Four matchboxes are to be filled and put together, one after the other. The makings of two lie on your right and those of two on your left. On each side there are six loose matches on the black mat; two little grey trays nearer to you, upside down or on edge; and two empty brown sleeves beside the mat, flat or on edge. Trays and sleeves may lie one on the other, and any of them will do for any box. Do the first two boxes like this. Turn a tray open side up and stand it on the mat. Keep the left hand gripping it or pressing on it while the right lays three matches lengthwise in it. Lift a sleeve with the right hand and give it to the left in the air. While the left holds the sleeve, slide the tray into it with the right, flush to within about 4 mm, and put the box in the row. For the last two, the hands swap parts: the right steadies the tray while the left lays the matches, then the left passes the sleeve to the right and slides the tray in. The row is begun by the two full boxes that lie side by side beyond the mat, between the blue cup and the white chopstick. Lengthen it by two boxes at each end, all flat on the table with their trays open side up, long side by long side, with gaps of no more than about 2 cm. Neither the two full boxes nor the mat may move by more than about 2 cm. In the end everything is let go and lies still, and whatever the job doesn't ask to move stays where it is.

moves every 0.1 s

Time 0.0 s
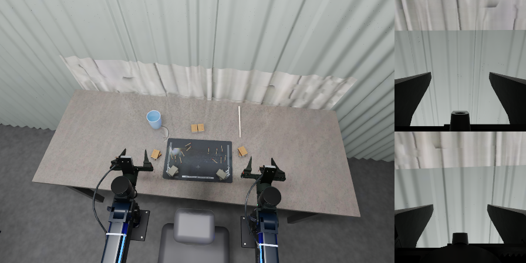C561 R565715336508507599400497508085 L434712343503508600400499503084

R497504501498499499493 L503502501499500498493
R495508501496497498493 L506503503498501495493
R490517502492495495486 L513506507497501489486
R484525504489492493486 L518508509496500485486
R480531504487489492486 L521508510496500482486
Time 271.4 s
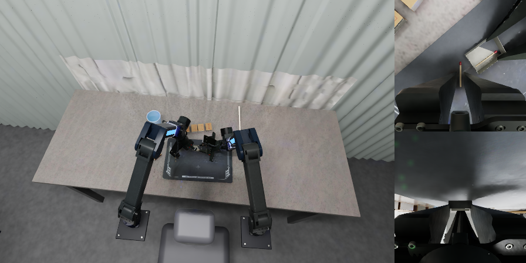C561 R501789379416553511487500401031 L486788380525597503573483433010

L500501498
hold
hold
L500503499
L501505499
L501506500
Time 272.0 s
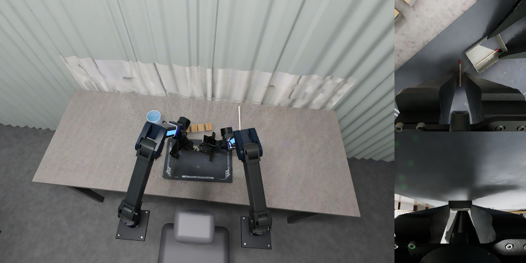C561 R501789379416553511487500401031 L486790379525597502573482434010

L502505502
L502503502
L502502502
L502502501
L501502501
L501502502
L502502501
L501502501
L501502502
L501502502
L501502501
L501502502
L501502502
L501502502
L501502502501500500495
L502502502501500500495
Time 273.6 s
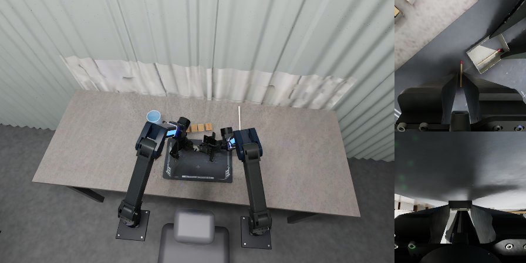C561 R501789379416553511487500401031 L486790380524597502574483434005

L503500501501500500494
L504498499
L505492499501503498500
L506486499501505498500
L508483498502511497500
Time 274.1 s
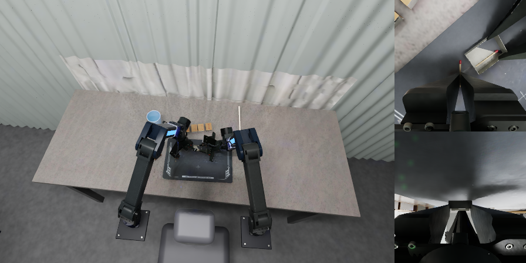C561 R501789379416553511487500401031 L487789380526597503571483432001

L507482500504515497500
L508487500505519497500
L509490500506521496500
L510491500506522496499
L511491501506522496500
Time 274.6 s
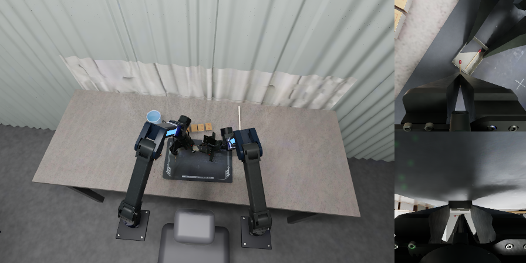C561 R501789379416553511487500401031 L491785380533594502548485413001

L512492502507522496499
L511495500506522496500
L510496499506522497500
L510495500506521497500
L511496500506522497500
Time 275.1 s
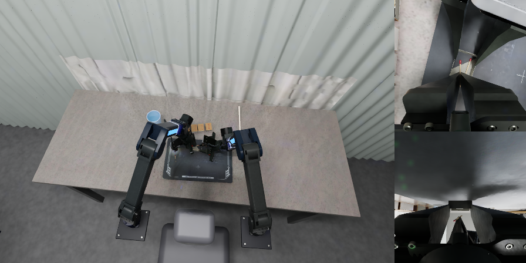C561 R501789379416553511487500401031 L496784380539592499516492402001

L510497500506522496500
L508499500506520497500
L506501500505518497500
L503503500504513498500
L500504500502508499499
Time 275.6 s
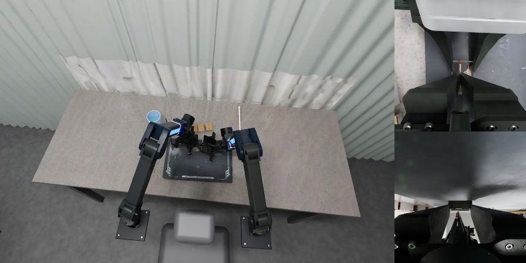C561 R501789379416553511487500401031 L500786380543590494490498400001

L498502501502505500500
L496501502
L495502503
L495502502
L495500501
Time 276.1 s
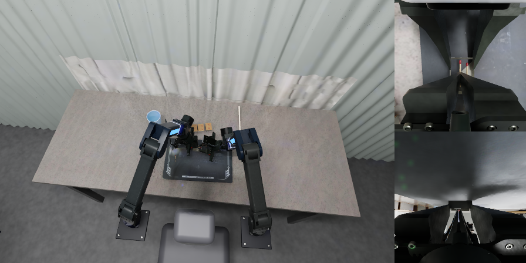C561 R501789379416553511487500401031 L499789379543590493487499401001

L495498502
L497498502
L497497502
L497497501
L498497502
L498498502
L498497502
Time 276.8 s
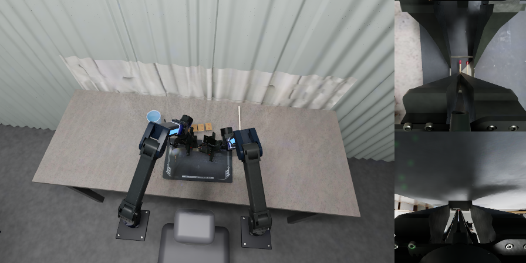C561 R501789379416553511487500401031 L498789380544590493487499401001

L498497502
L499498502
hold
hold
hold
hold
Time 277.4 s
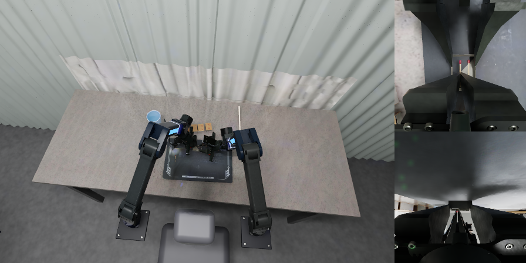C561 R501789379416553511487500401031 L498788380543590494487500401001

L500498500500500500514
L500497500500500500511
L500491499500501500506
L499486499500502500500
L496484497501508501500
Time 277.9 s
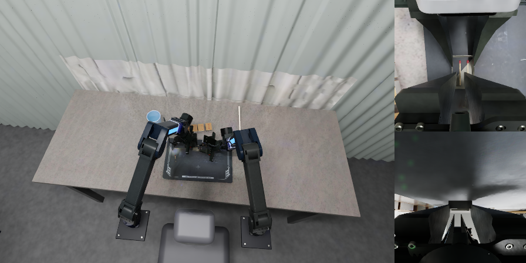C561 R501789379416553511487500401031 L498784380543590493484500401011

L492485494502513502500
L487489491502517503500
L484492490503520503500
L482496489503521504500
L481498488503521504500
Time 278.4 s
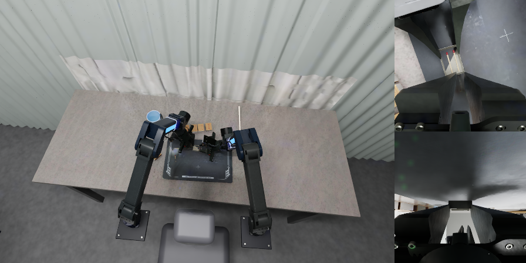C561 R501789379416553511487500401031 L491780377536592486458503409011

L481500488503521503500
L482500487503522503500
L482501487503522503500
L481502488503522504500
L481503488503522504500
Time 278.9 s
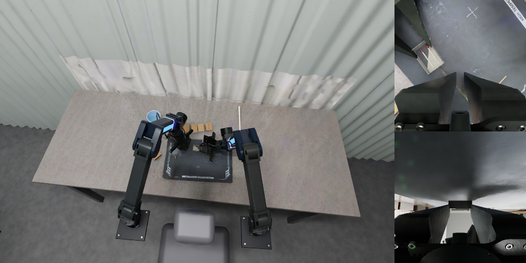C561 R501789379416553511487500401031 L484780372527594481433504426011

L481503488503522503500
L482503489503522503500
L482504490503522503500
L482505490503521503500
L482506489503521503500
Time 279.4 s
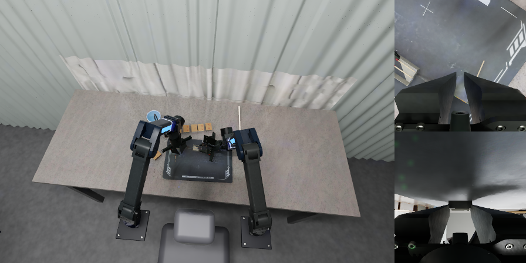C561 R501789379416553511487500401031 L474782366514596478410503456011

L484507491504520503500
L487507495504518502500
L491506497503515501500
L494506498502511501500
L495507499502509501500
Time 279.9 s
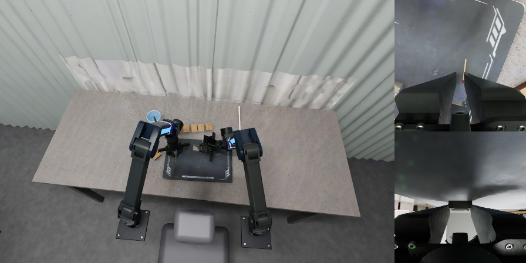C561 R501789379416553511487500401031 L469785364506598479402501478011

L496508499502508501500
L497508498502507501500
L498509498501505501500
L499509498500504500500
L500506499
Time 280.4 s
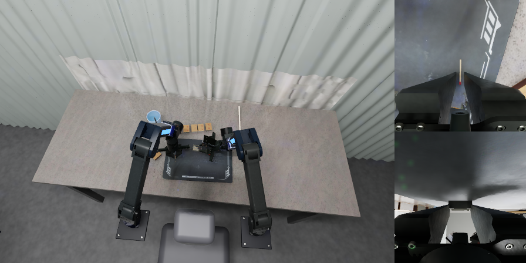C561 R501789379416553511487500401031 L467788364503598481401500486011

L501503499
L501502499
L501502499
L501502499
L501502499
L500502499
hold
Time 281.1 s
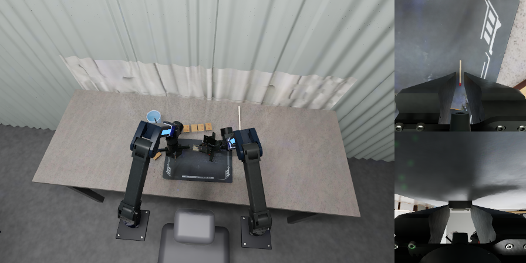C561 R501789379416553511487500401031 L467788363503598481401500487011

hold
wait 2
L501502500
L501505500
L501506500
L501505500
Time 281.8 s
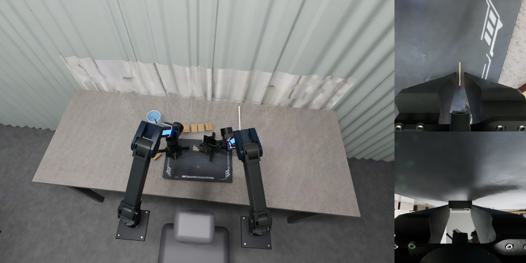C561 R501789379416553511487500401031 L467790363502598480401500487011

L501503501
hold
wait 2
L501501500500500500495
L501501500500500500495
L499499499500500501494
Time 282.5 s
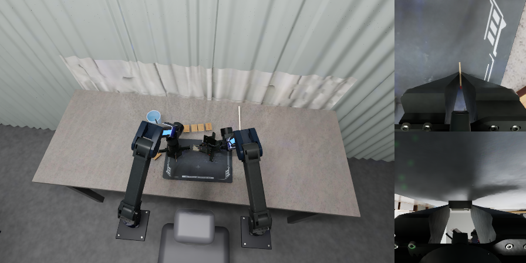C561 R501789379416553511487500401031 L468790363504598480401501488002

L497498500
L497491500500498501500
L498484500500496501500
L504480502499490500500
L509479505498485498500
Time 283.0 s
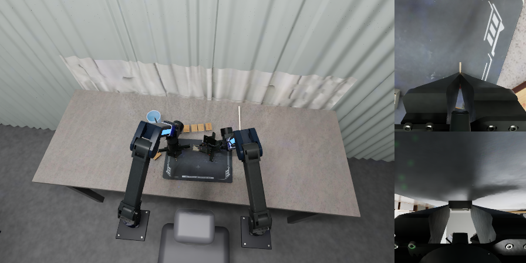C561 R501789379416553511487500401031 L469787364504598480402500481001

L514483506497481497500
L518485507497479496500
L520489508497478496500
L521491507496478497500
L521493507496478497500
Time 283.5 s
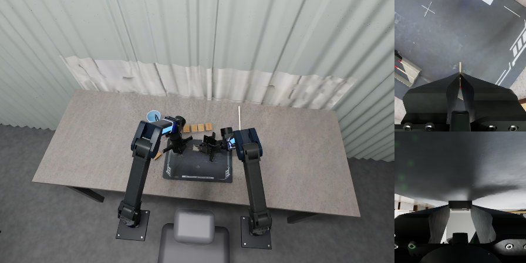C561 R501789379416553511487500401031 L477782367516597479413504451001

L521494507496478497500
L521495508496478496500
L521495509496478496500
L521496510496478496500
L521496510497477497500
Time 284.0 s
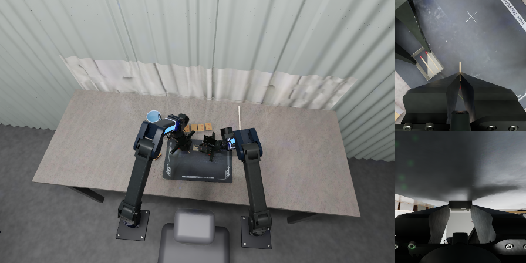C561 R501789379416553511487500401031 L486781371528594481434504425001

L521497510497477497500
L522497511497478496500
L521499511496478496500
L520499511496478496500
L519501511497478497500
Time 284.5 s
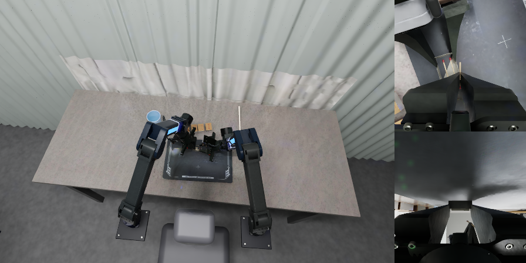C561 R501789379416553511487500401031 L495782375537592487463502407001

L518503512497479497500
L512502508498486498500
L507503506498488498500
L505505506498489498500
L504504504498492498500
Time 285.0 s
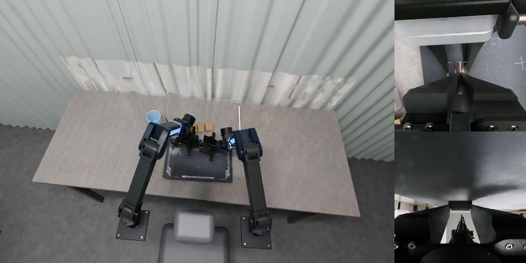C561 R501789379416553511487500401031 L500784378542591493482501402001

L501504501499495499500
L500504501500497499500
L499505501
L497504501
L495504501
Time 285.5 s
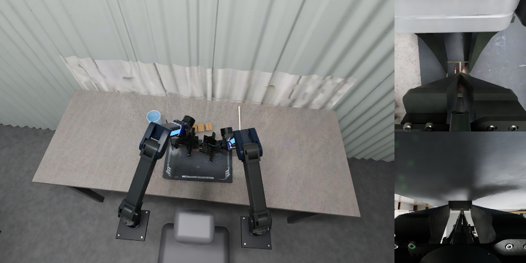C561 R501789379416553511487500401031 L500787378543590494486500401001

L496502501
L497501500
L497499500
L498499500
L499498501
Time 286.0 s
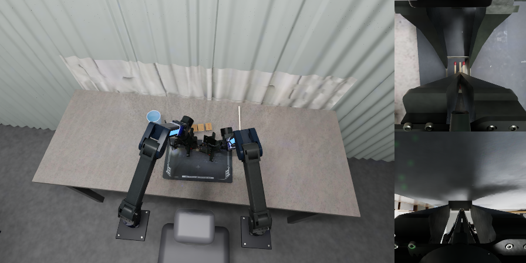C561 R501789379416553511487500401031 L498789378543590494487500401001

L500498500
hold
hold
L500498500
L500498500
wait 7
L500499501500499500514
L500498500499499500511
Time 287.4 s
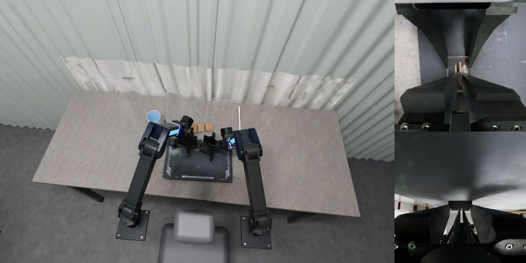C561 R501789379416553511487500401031 L498788378543590494487500401007

L498491500499498500506
L496485499
L486479497500492499500
L475479493500487499500
L467484494500484499500
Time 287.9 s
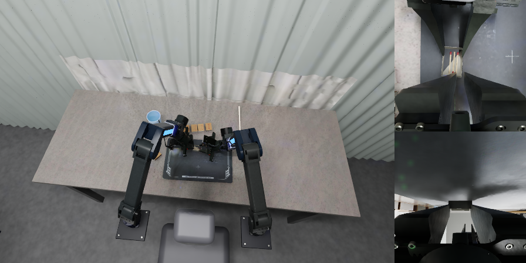C561 R501789379416553511487500401031 L493781376544590497495499400011

L466489496501483499500
L470494496501485499500
L469496496501485499500
L467496495501485499500
L469497496501486499500
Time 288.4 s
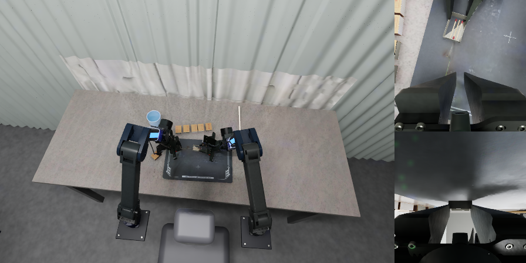C561 R501789379416553511487500401031 L475777372545589509521499402011

L468498496502486499500
L466499495502485499500
L468500495501486499500
L468500496501485499500
L467501494501485499500
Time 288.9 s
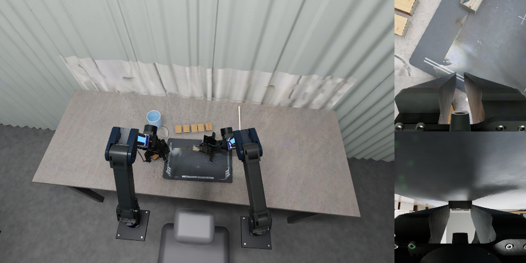C561 R501789379416553511487500401031 L459777369543588520543500410011

L469502494501486499500
L468504496501486499500
L471505496501486499500
L474505496501488499500
L481503498501491499500
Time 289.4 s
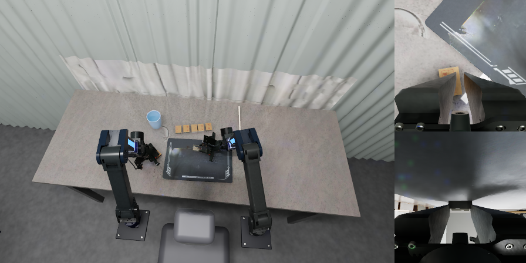C561 R501789379416553511487500401031 L444779366538588529561500421011

L486504499501493499500
L489506499501494499500
L491508498501494499500
L492507499500495499500
L494505500500496500500
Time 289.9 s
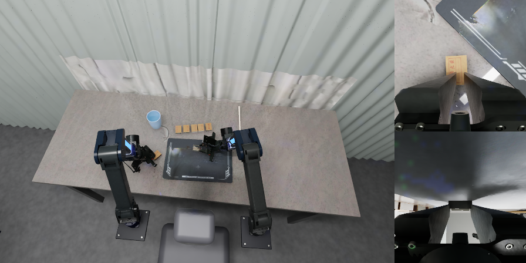C561 R501789379416553511487500401031 L440782366537587533567500426011

L494505499500496500500
L496504499
L496506499
L497507500500498500500
L498506500
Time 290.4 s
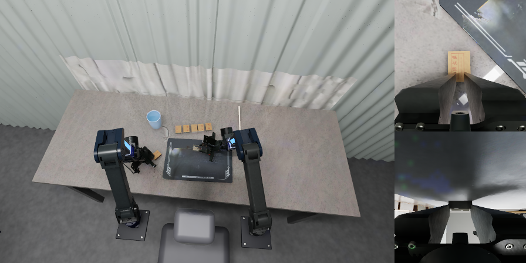C561 R501789379416553511487500401031 L438784366536587534569500428011

L499503500
hold
hold
hold
R501500500 L499501499500499500540
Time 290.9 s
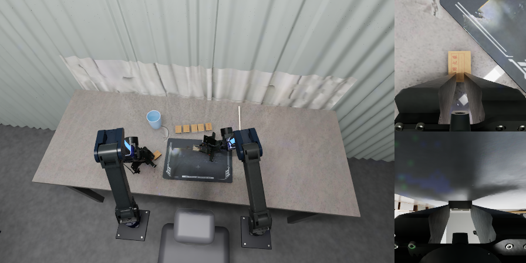C561 R501789379416553511487500401031 L438785366536587535570500428011

L500501500500499500540
R501499500 L500504501500499500530
R501498500 L500506500500500500511
L499507501
L499507501
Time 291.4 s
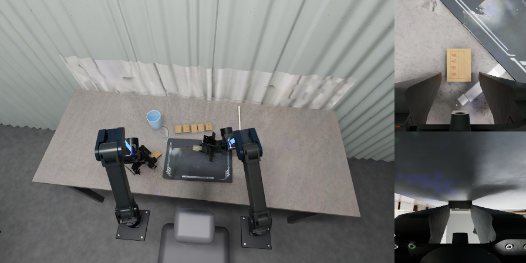C561 R501789379417554511487500401031 L438787365536587534570499429054

L499507501
L499506502501500500500
L499506502
L500506502
L500503501
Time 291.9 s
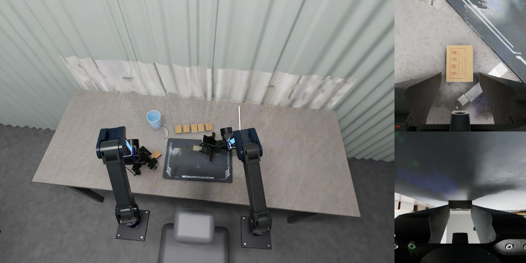C561 R501789379417555511487500401031 L438790365535587535571499429054

hold
hold
hold
R500498500500500500530 L500500501500500500493
R501498500500500500530 L500500500500500500493
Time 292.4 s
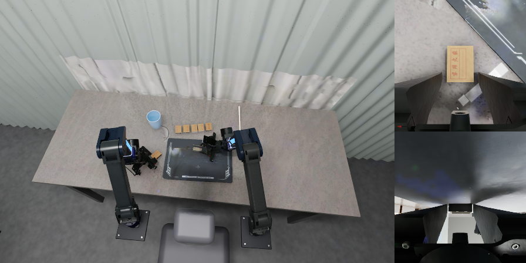C561 R502790378418556510486498401048 L437790366535587535571500429050

R501491500501498503521 L500500500500500500486
R504488506504499502505 L500500500500500500486
R508479503502499500500 L500500499500500500486
R508471497499498500500 L500499499500500500486
R504462489496495498500 L500496500500500500486
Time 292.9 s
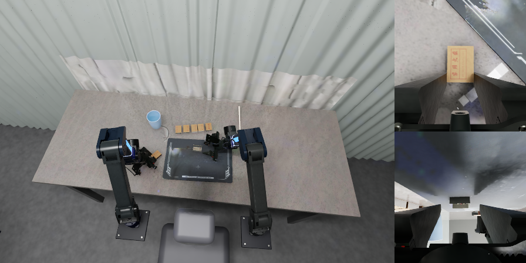C561 R507786378421560511485498401060 L437790366535587535571500429036

R502459484493494496500 L500493500499500500493
R497470487495495499500 L500495500500500500493
R494471486495495498500 L504488500500502499493
R492467483493494496500 L507480500499504499490
R491466486494494498500 L519476502499509498490
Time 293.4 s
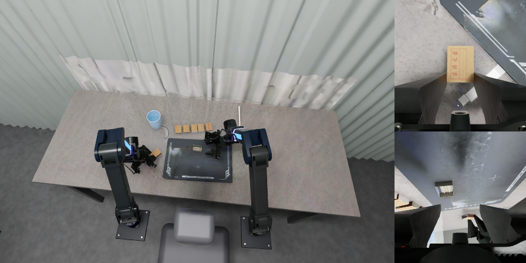C561 R510774371430571499489488401060 L438785366536587535570500428036

R491474491497496500500 L530479501498513497490
R492484493498497502500 L526486499498511497490
R490487497500498504500 L527490500498512497490
R490489500501498506500 L532491501498514496490
R489489502501498506500 L533491501498514496490
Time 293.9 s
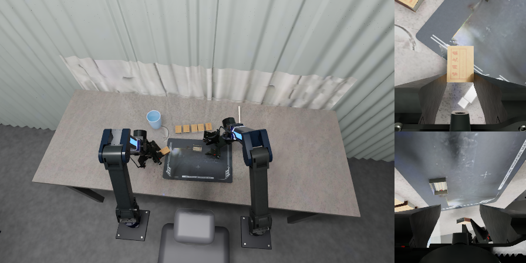C561 R510770369434575495490484402060 L451778367545586525554496416036

R489489501501498506500 L534493500498514496490
R489489501501498506500 L536495501498514497490
R491491500501499506500 L534495501498513496490
R495493501501499504500 L534495501498514496490
R497496501 L536496500497515496490
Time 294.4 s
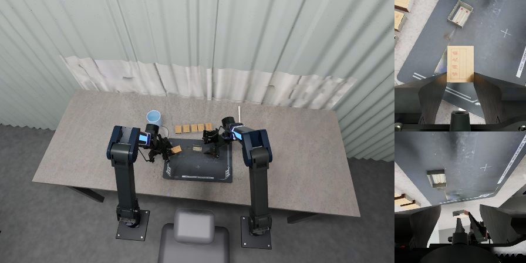C561 R508768369430571494492485401060 L469775368554583511532491406036

L534496500498514497490
L534496499497514497490
L535497500497514497490
L533497499497513496490
L528497499498512497490
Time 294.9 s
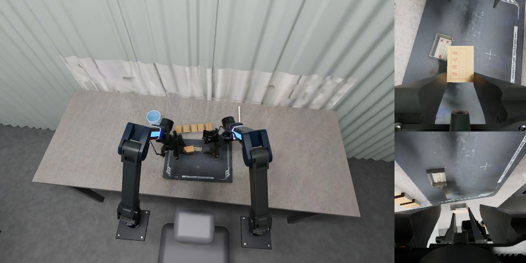C561 R507767369430571494493485401060 L484774369559581497512488402036

L522498499498510497490
L519499499498508498490
L516499498498507498490
L513499499499506498490
L510499499499504499490
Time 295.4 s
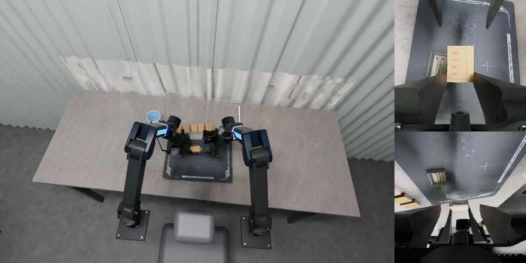C561 R507767369430571494493485401060 L492773369560579488499486401036

L509499499499504499490
L509499499499504499490
L509500499498504499490
L509500499498503499490
L507500498499503499490
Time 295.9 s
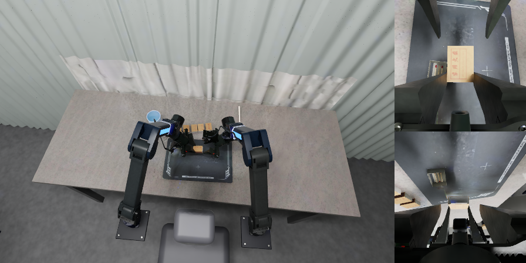C561 R507767369430571494493485401060 L496773369560579485494485401036

L504499498
L502500499
hold
hold
hold
hold
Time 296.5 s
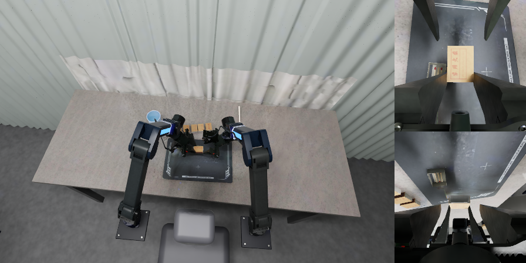C561 R507767369430571494493485401060 L497773369560579484493485401036

hold
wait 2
R498502500500500500495
R495505500500500501495
R493507500500500501495
R493507500501501501495
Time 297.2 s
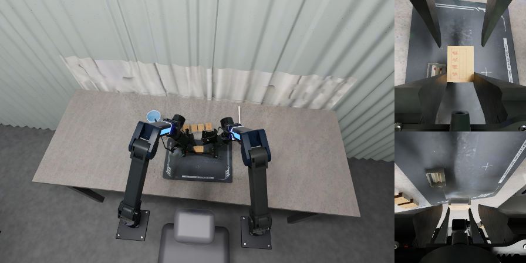C561 R506769369429570494494485401055 L497773369560578483493485401036

R494506500501501501495
R495505500500501500495
R495505500499501500495
R495506499499501500495
R497505500500501500495
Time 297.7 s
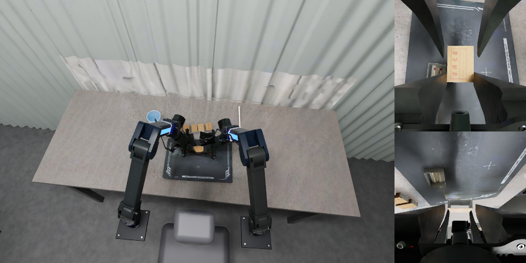C561 R503771369428570495494487401046 L497773369560578483493485401036

R499503501500501500495
R500503500499501500495
R500502499499501500495
R500501499499501500495
R500501500500501500495
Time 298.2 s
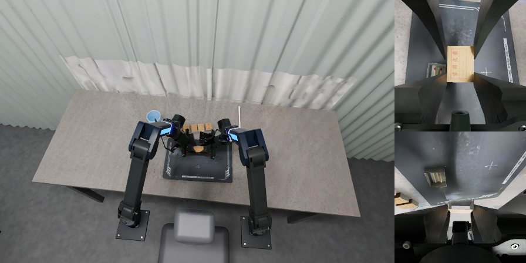C561 R503771369428570496493487401038 L497773369560578483493485401036

R501501499500501500495
R501500500500500500495
R501500500500500499495
R501500500500500499495
R501500501500500500490 L500499500500499500515
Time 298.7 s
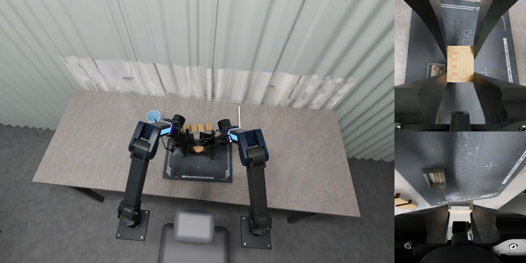C561 R503771369428569496493486401037 L497773369560578483492485401038

L500499500500499500515
L500499500500500500511
hold
hold
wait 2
L498497500
